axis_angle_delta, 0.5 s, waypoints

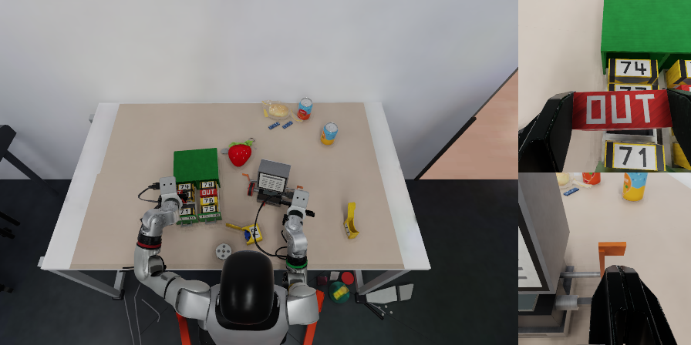R 392 -156 123, 93 -18 -33, -20 -98 0, 0. L 362 281 143, 74 19 -65, 23 -97 -2, 62. Camera -108 -15 1107, 51 1 -86, 5 -100 2

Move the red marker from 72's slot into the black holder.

right position: 0.0 0.1 0.0; rotation: -0.27 -0.18 0.94 0.6; gripper: 0.0
left position: -3.3 6.8 -0.5; rotation: -0.12 -0.15 0.98 14.1; gripper: 5.9
